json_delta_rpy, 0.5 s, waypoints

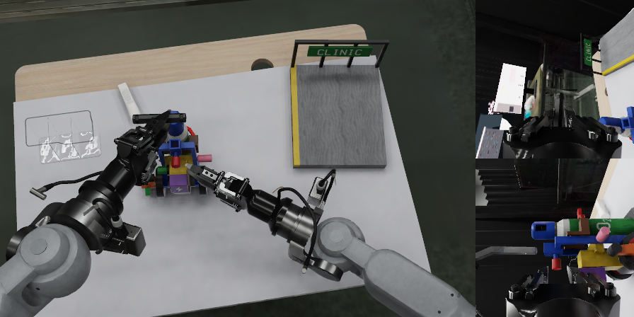R 507 56 155, 59 81 0, 0 0 -100, 29. L 539 80 324, 76 -57 -31, -37 0 -93, 15. Camera 107 29 1270, 35 -5 -94, -14 -99 0

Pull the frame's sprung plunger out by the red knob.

{"right": {"position": {"x": -0.1, "y": 0.3, "z": 0.4}, "rotation": {"roll": 0.1, "pitch": 0.0, "yaw": 0.1}, "grip": 0.32}, "left": {"position": {"x": -8.2, "y": -11.1, "z": -5.0}, "rotation": {"roll": 1.8, "pitch": -1.7, "yaw": -1.2}, "grip": 0.00}}
